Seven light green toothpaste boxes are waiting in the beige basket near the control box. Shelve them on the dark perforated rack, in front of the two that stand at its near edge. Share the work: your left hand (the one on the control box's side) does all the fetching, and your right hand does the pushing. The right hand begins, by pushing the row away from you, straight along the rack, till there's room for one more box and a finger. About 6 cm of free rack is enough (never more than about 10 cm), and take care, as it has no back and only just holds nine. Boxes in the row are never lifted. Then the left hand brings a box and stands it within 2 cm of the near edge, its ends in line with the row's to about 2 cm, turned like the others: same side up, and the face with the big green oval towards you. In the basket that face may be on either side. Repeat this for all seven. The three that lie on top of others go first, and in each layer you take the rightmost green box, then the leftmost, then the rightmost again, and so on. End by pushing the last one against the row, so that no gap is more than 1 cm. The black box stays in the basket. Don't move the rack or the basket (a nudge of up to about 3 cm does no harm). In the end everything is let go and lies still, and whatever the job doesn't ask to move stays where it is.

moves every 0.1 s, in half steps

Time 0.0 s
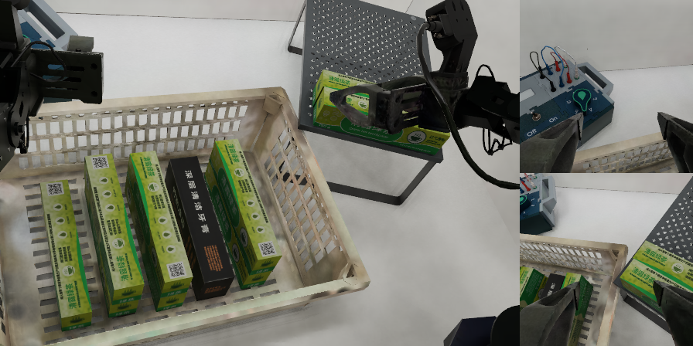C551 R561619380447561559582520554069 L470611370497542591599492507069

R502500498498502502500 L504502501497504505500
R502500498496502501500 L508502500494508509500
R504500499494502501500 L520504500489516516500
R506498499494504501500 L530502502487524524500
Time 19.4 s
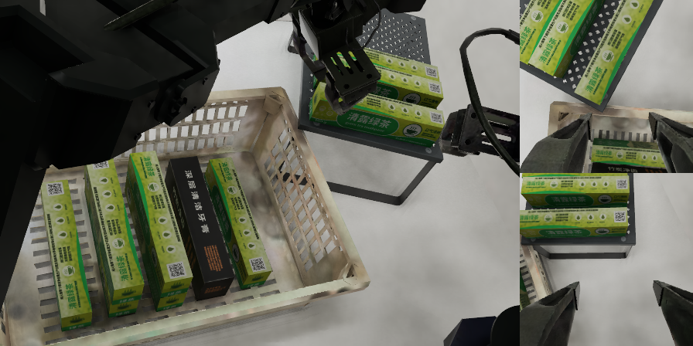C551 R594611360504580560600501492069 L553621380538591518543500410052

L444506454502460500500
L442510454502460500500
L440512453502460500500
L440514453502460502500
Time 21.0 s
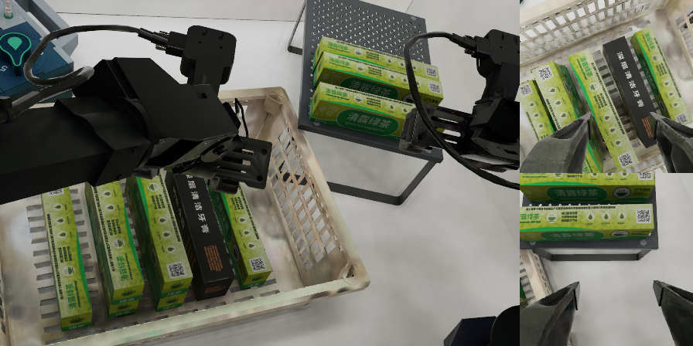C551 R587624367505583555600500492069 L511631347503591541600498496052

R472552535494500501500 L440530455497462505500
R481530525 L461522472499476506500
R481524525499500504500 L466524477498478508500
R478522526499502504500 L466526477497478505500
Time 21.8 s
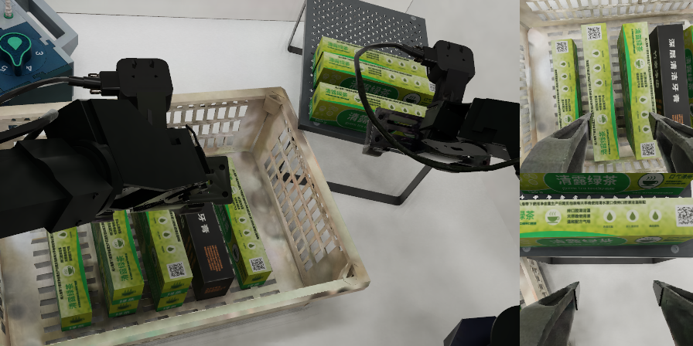C551 R583636373506586551600498492069 L501636339492591540597498524052

R486504518499500504500 L484518489497490505500
R487502516 L484518489497492505500
R487502516 L486516491499492506500
R487502514 L486516489497492505500
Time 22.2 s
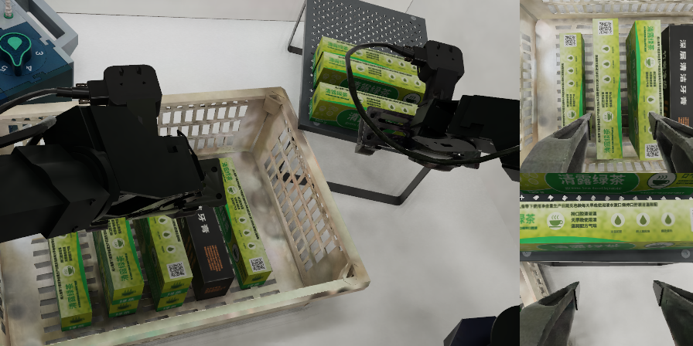C551 R581639375505587549600498492069 L500637338489592539595498531052

R487500516 L486516491497492505500
R489498512 L487516491496496507500
R494494509 L489514494497498505500
R494490507 L493512494497500505500
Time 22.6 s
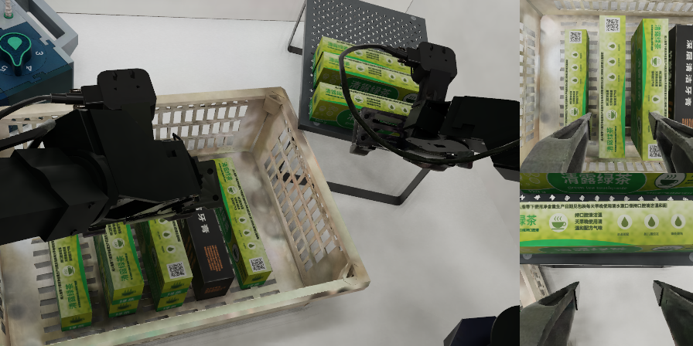C551 R580640376505587549600498493069 L499638337488592538594498534052

R494488507 L493512496499500506500
R495488505 L493510496499500506500
R495488505 L493510496497500505500
R497490504 L495510497
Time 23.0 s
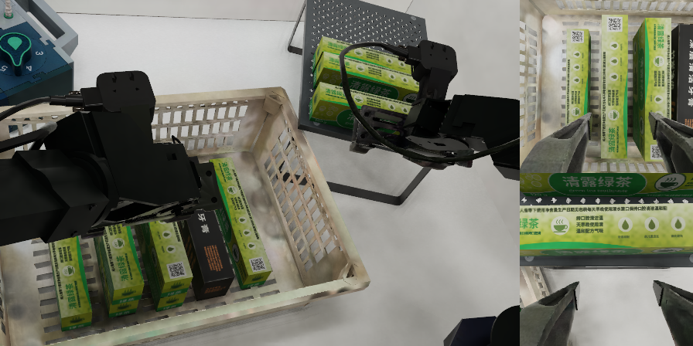C551 R580640377505587550600499492069 L498638337487592538594500534052

R497492504 L496508497
R498496502
hold
hold
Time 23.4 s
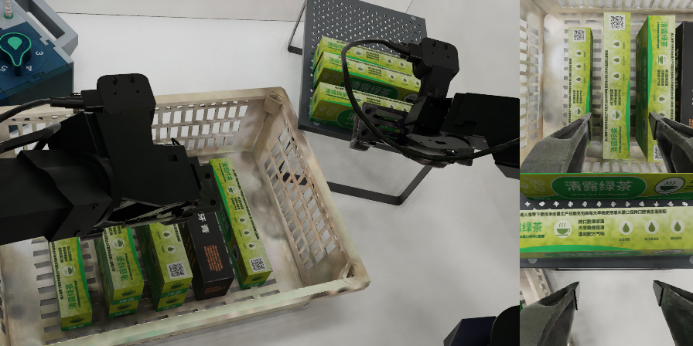C551 R580639377504586550600500492069 L498639336486592537594501534052

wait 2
R501500515 L498530502
R503500527 L494558501500502500500
R503502525 L495550503
R503502533 L497546504
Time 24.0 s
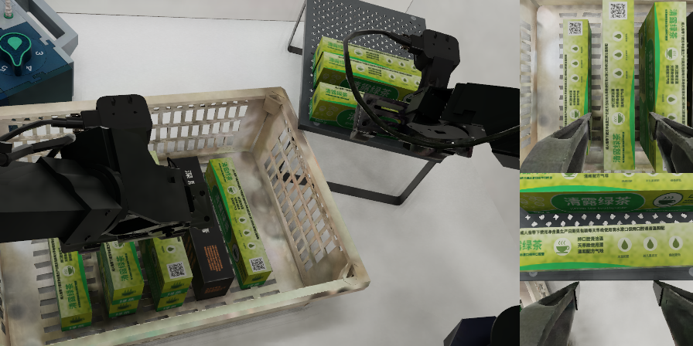C551 R580638381504586550600501491069 L498647336486592537594501533052

R501502545 L497548504
R503502554 L497546504
R503502556 L497536504
R504502558 L498522502500500500494
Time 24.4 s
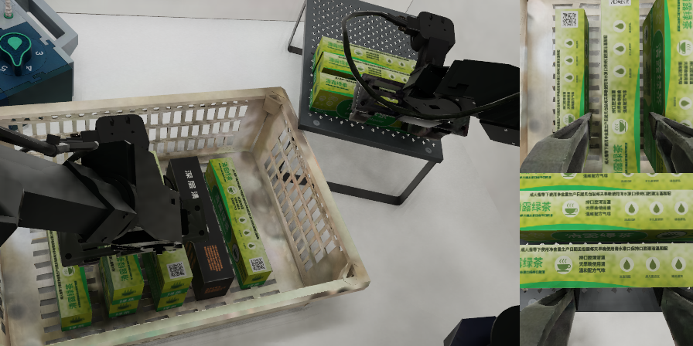C551 R580638389504586550600500491069 L498654336486592537594501533052

R504500558 L496514501500500500494
R503500554 L496508501500500500494
R502498549 L496506501
R502498531 L496502501500498500460
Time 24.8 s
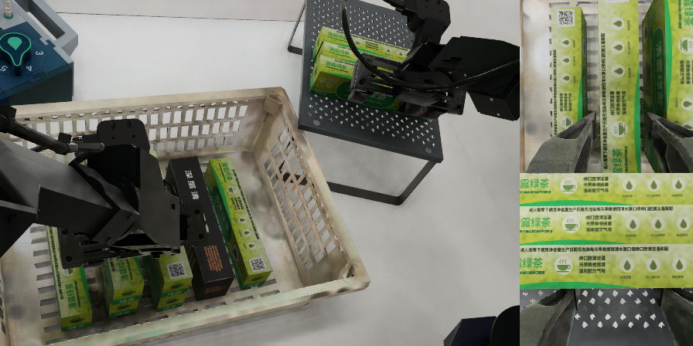C551 R581639398504587550600500491069 L498655336486592537595501532045

R501498516 L496500501500498500460
R501498506 L496500501500496500470
R501498506 L496500501500498498475
R499500504 L496500501500498500475
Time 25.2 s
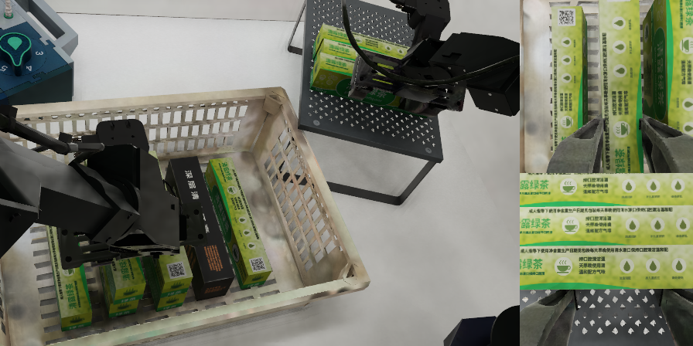C551 R581639399504587550600500491069 L498655336486592537595501532026

L498500502500498500475
R505490487 L498486502
R508480471 L496474499
R518462442504500499500 L498444500
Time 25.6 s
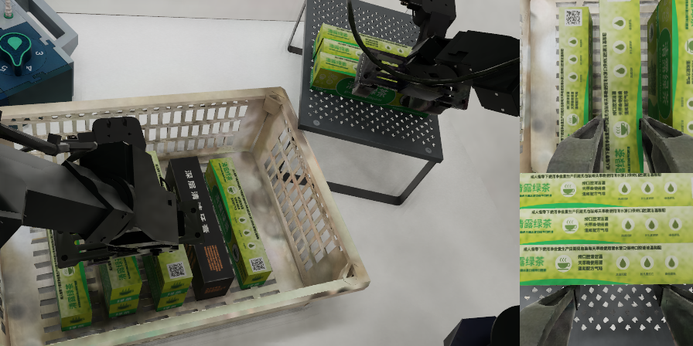C551 R582636398504586551600501491069 L497653336485592536594503533026

R523454415504500499500 L505416505
R525448397506498499500 L509396508
R528446391506498499500 L509390508
R527454399 L509414506
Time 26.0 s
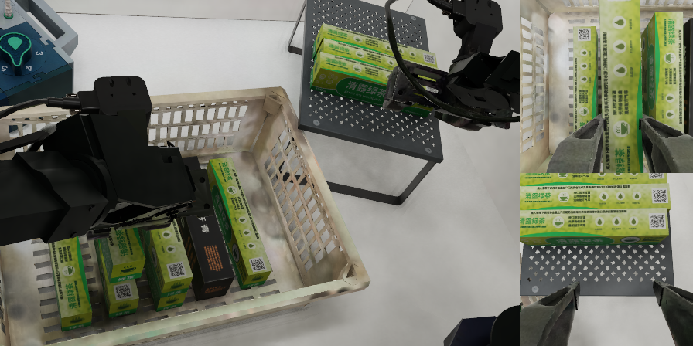C551 R587624383503583556600502491069 L496638336484592536594503533026

R525464409502500498500 L509436506
R523472419501500496500 L509452508
R521478429501500496500 L511468508
R517482438 L510480510
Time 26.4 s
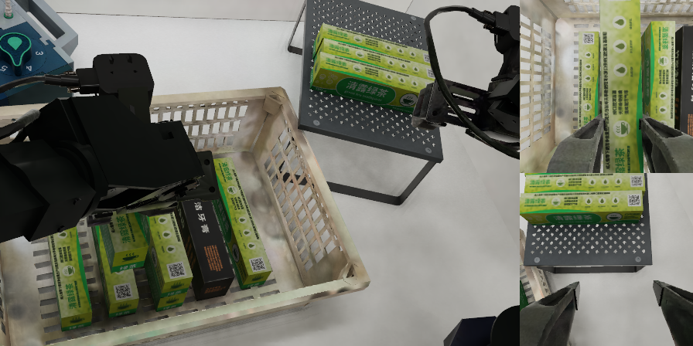C551 R590617372503581558600502491069 L496632335484592535594503534026

R517490448499500496500 L510486510
R513494458 L510486510
R510500463499498496500 L510488510
R507506475 L510488510
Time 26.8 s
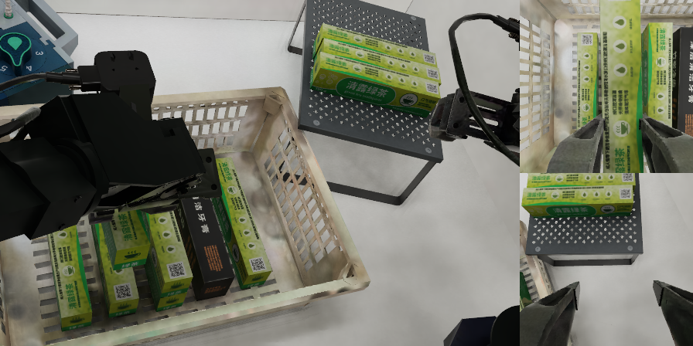C551 R592612364503580560600503491069 L497632336485592536594502534026

R506508479 L507492506
R506508481 L505494503
R506508479 L504496503
R506508479499500496500
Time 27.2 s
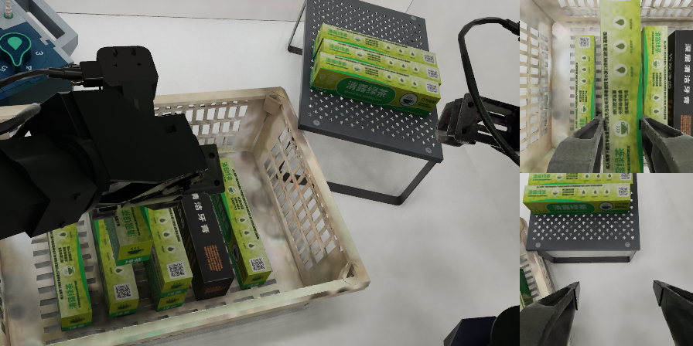C551 R593611362503580560600503491069 L497631337486592537594501533026

R506508481
R506508483
R505512487497498495500
R504514491497500495500
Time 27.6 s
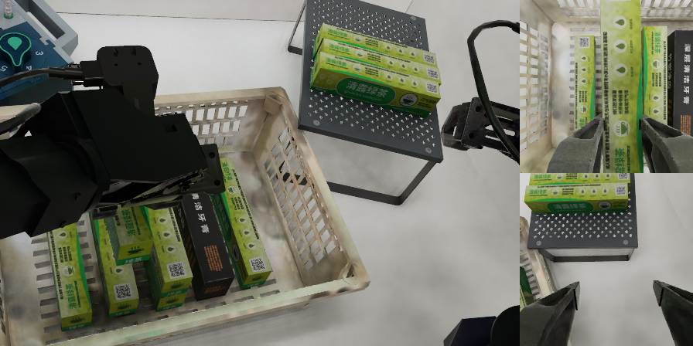C551 R593609360503579561600503491069 L497631337486592537594501533026

R501516494497500495500
R501516494497498495500
R501516494497498493500
R501516494497498493500
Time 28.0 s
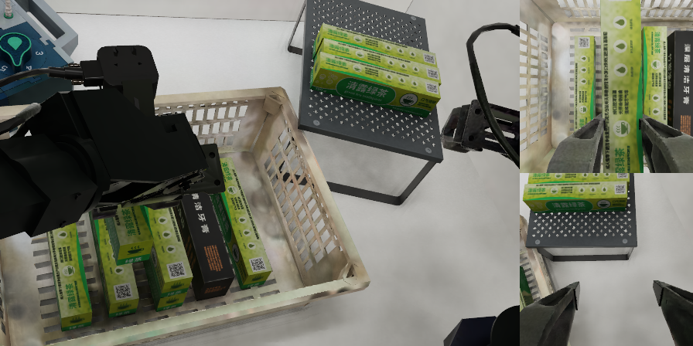C551 R593610360503579561600502492069 L497631337486592537594501533026

R501514496
R500508500
R500506500
hold
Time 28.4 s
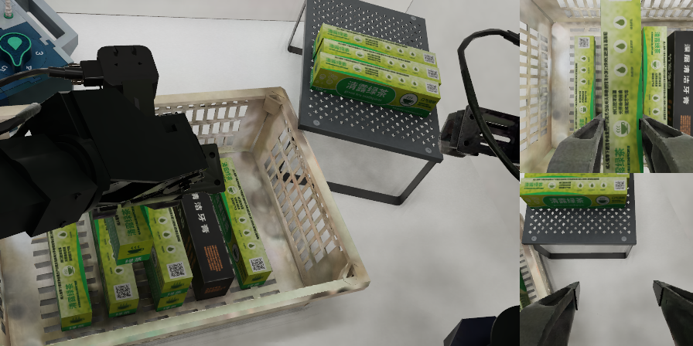C551 R593611359505580560600500492069 L497631337486592537594501533026

hold
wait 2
L507494504500506500490
L513488509500512500490
L525478517500524500490
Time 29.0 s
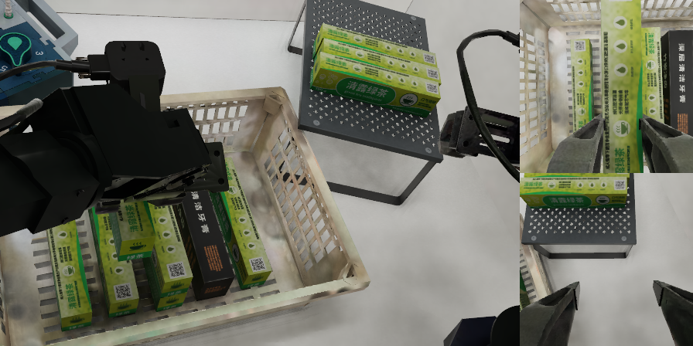C551 R593612359505580560600500492069 L498630337487592538595502530026

L534470525500532498490
L543466529500538498490
L543466531500538498490
L544468533500538498490
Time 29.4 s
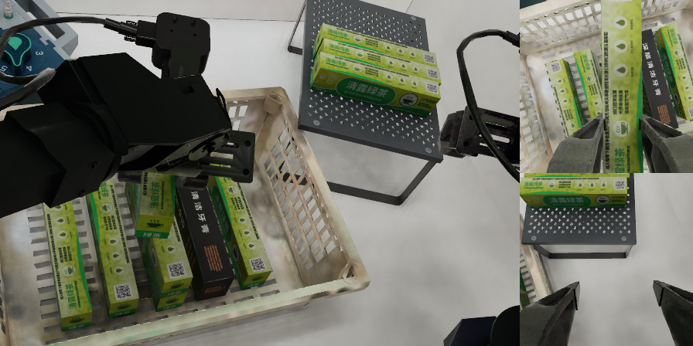C551 R593612359505580560600500492069 L506623343497592540600502502026

L544470535498538498490
L546472536498538498490
L548474536499538496490
L552480537501540496490
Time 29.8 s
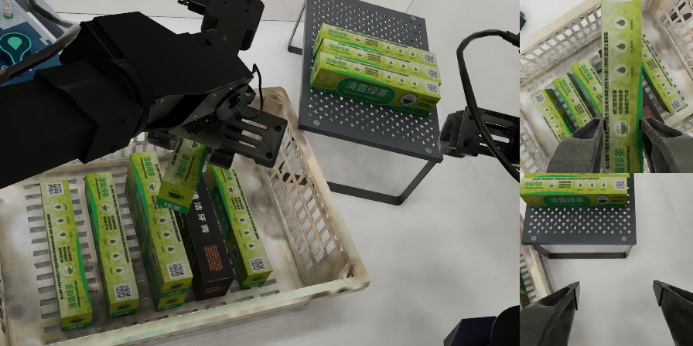C551 R593612359505580560600500492069 L514619349507592539597503475026

L553482539501540496490
L553486541499538496490
L555488542499538496490
L554492544501538496490
